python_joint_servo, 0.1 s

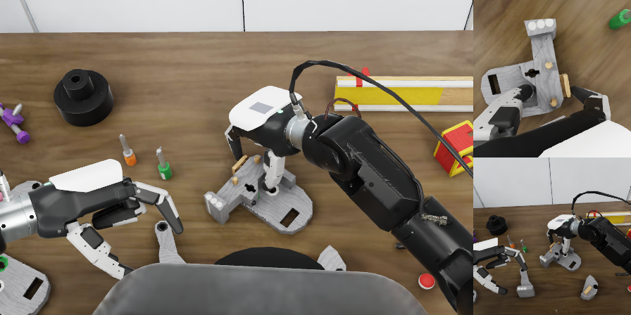R joints -44 -10 39 11 -49 6 47, 485 20 36, -18 20 -96, 77 63 -1, 54, tips -5 103 186, -5 176 181, -14 122 115, -33 124 111, -52 127 109. L joints -4 40 -6 -23 -15 3 -50, 293 134 180, -51 -70 -49, 74 -66 17, 61, tips 9 100 184, 8 180 179, 17 123 114, 36 124 110, 55 127 108. Camera -5 -6 864, 52 5 -85, 0 -100 -6
right.servo_j([-0.765, -0.182, 0.675, 0.187, -0.854, 0.099, 0.829])
right.gripper.move(0.054)
right.move_thumb(-0.005, 0.103, 0.186)
right.move_index(-0.005, 0.176, 0.181)
right.move_middle(-0.014, 0.122, 0.115)
right.move_ring(-0.033, 0.124, 0.111)
right.move_little(-0.052, 0.127, 0.109)
left.servo_j([-0.070, 0.692, -0.104, -0.398, -0.265, 0.061, -0.872])
left.gripper.move(0.061)
left.move_thumb(0.009, 0.100, 0.184)
left.move_index(0.008, 0.180, 0.179)
left.move_middle(0.017, 0.123, 0.114)
left.move_ring(0.036, 0.124, 0.110)
left.move_little(0.055, 0.127, 0.108)

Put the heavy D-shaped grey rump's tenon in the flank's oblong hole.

right.servo_j([-0.785, -0.193, 0.655, 0.166, -0.850, 0.111, 0.848])
right.gripper.move(0.062)
right.move_thumb(-0.005, 0.104, 0.186)
right.move_index(-0.005, 0.175, 0.181)
left.gripper.move(0.068)
left.move_thumb(0.009, 0.101, 0.184)
